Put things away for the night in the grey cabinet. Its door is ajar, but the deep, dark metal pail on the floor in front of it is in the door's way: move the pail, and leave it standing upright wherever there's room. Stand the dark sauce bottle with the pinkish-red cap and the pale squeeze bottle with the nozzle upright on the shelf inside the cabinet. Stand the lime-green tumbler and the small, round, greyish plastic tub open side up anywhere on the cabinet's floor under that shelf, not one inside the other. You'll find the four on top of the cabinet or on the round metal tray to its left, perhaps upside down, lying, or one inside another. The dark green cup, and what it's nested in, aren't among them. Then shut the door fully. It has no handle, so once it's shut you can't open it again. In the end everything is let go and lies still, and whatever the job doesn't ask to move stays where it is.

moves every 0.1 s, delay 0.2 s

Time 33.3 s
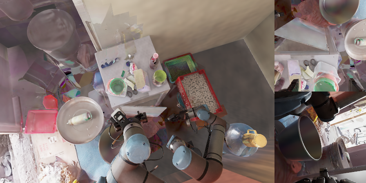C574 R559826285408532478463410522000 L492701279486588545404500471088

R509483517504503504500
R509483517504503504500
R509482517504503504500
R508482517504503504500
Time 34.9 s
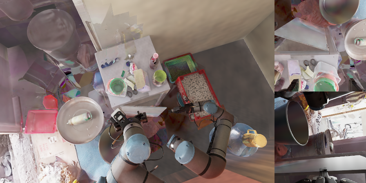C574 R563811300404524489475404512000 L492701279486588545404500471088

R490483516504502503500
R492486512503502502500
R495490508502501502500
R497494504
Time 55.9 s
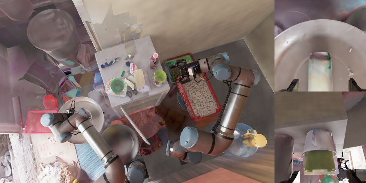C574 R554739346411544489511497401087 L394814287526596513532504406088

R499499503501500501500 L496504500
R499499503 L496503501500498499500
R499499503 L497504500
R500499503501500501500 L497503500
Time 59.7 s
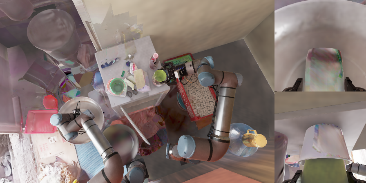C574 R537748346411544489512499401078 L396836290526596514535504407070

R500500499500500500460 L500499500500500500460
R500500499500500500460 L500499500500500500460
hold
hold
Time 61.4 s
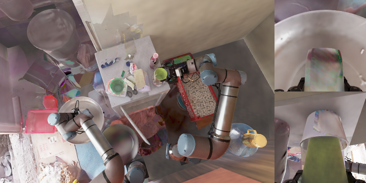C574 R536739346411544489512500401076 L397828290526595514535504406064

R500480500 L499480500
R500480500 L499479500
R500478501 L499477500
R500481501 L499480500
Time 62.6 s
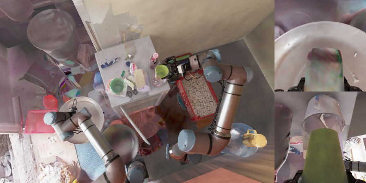C574 R536728346411544489512500401076 L397817290526595514535504406064

hold
R499499495500499501490 L505498498500502499490
R498497489 L509494496500504499490
R497496484499499502490 L514491494500506499490
R496494480 L517488493500508499490
R496493478498499502490 L519487493501509499490
R497494481 L516489494501508499490
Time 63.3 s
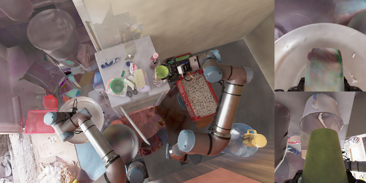C574 R536728344411543488513499401076 L398816289527595513533504406064

R496496480 L517489494501508499490
R496497479498499502490 L517489494501508499490
R496498478498499502490 L519488493501508498490
R496499476497499502490 L520487493501508498490
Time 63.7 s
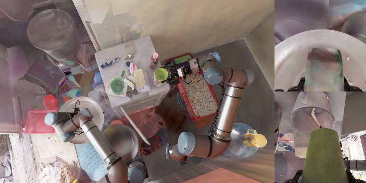C574 R535727339410542487513498401076 L402813288528595512526505404064

R496499475497499502490 L520487492501509498490
R496500475498499502490 L520486492501509499490
R496500475498499502490 L520486492501509499490
R496500479 L517488494500508499490
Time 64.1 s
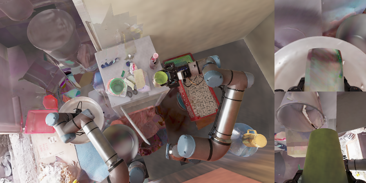C574 R534726334410540485514496401076 L406810286530595511520505402064

R497502479498499502490 L518489494500508499490
R497504479 L518489494500508499490
R497506478498499502490 L519487493501508499490
R496508478498498502490 L519487492501508499490
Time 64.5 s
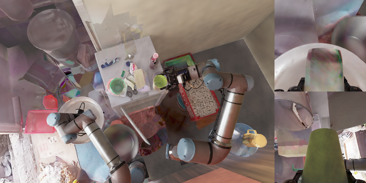C574 R533727329409539484515495401076 L411807284532594510513506401064

R496508478498498502490 L520487492501509498490
R496509478498498502490 L520486492501509498490
R496509477498498502490 L521486492501509498490
R496508478498498502490 L519487493501508499490
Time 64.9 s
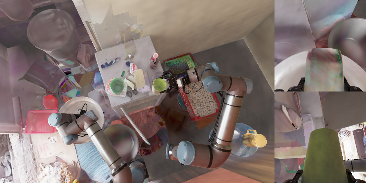C574 R532728324409537482517493402076 L415804282533594508507506400064

R496510479498498502490 L519487493501508499490
R496511480 L519487493501509499490
R496513480498498502490 L519487492501509499490
R496514480 L520487492501509499490
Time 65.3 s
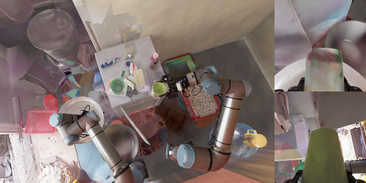C574 R531731319409535480518492402076 L419801281535594507500507400064

R496515480498498502490 L520486492501509499490
R496515480 L520486492501509498490
R496515480498498502490 L520486492501509498490
R496514481 L519487492501508498490
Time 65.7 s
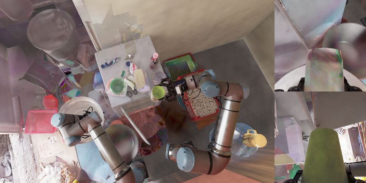C574 R530734314408533478520490402076 L424797279536593505492508401064

R496515481 L519487493502508499490
R496516482499498501490 L519486493502509499490
R496517482499498501490 L519486493502509499490
R496518483499497501490 L520487492501509499490
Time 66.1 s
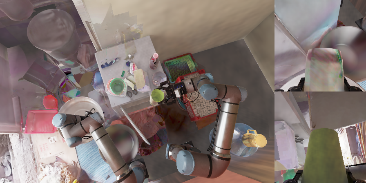C574 R530737310408532476521489403076 L428794277537593503486509401064

R496518483499497501490 L520487492501509499490
R496519483499497502490 L520486492501509499490
R496519483 L520486492501509499490
R496517485 L519487492501508499490
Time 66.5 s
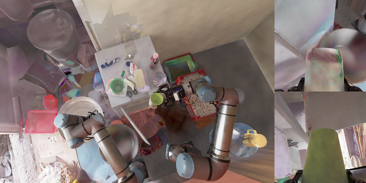C574 R529742305408530474523488403076 L433791275538592502479511403064

R495518485500498501490 L518487493502508499490
R495518486500498501490 L519487493502508498490
R495519486499498501490 L519486493502509498490
R495519486499497501490 L519486493501509498490
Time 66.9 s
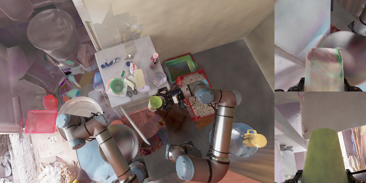C574 R528746302408529472525487404076 L437788273539592500472512405064

R495520486 L520486493501509499490
R495520485 L520486493501509499490
R494520485500497501490 L520486493501509499490
R495519486 L518487493501509499490
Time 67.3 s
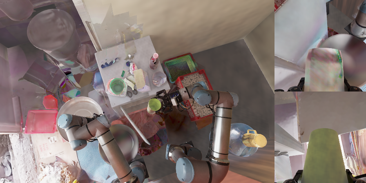C574 R527750299409528470527486405076 L441786271540592499466513407064

R494519487500497501490 L518487493501509499490
R494520488 L518487493502509499490
R494520488499497500490 L519487493502509499490
R493521488 L519487493502509498490
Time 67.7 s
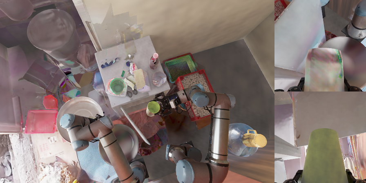C574 R525754296409527468529486405076 L446782270541591497460515410064

R493521488 L520487494501509498490
R493521488500497500490 L520487494501509498490
R493521488 L520487494501509498490
R494520489500497500490 L518488494501508499490
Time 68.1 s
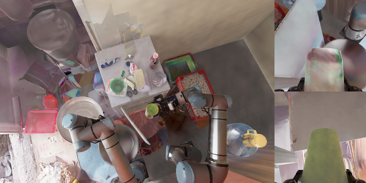C574 R524759293410527466531485406076 L450780268541591495453516413064

R493520490 L518489494501508499490
R493521491500497500490 L518489495501508499490
R492521491 L518489495501508498490
R492522491500497499490 L519488495501509498490
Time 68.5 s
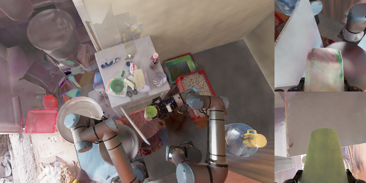C574 R522764290410527464533485407076 L455777266542590493447518417064

R492522491 L519488495501509498490
R492522492500498499490 L519488495502509498490
R492522492500498499490 L519488495502509498490
R492521493500498499490 L518489495502508499490
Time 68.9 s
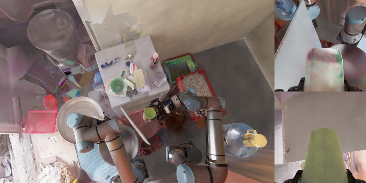C574 R520770288412527462535484408076 L459774265543590490441519421064

R492521493 L518490496501508499490
R491521494500498498490 L518490496501508499490
R491522495 L518490497501509498490
R491522495500498498490 L518490497501509498490
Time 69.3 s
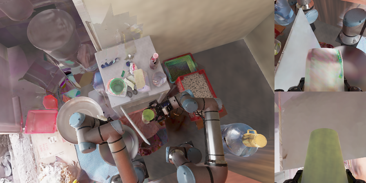C574 R518775286412527460536483408076 L464772264543590489436521426064

R491523496 L518489497501509498490
R491523496500498498490 L518489497502509498490
R491523496500498498490 L519489496502509498490
R491522496 L517490497502508498490
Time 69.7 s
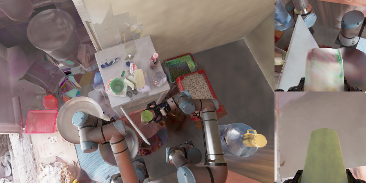C574 R516780285413529459537483409076 L468769263543589486432523431064

R491522497501499497490 L517491497502508498490
R491522498501500497490 L517491498502509498490
R491523499501500497490 L518491499502509498490
R491523500501501497490 L518491499502509498490
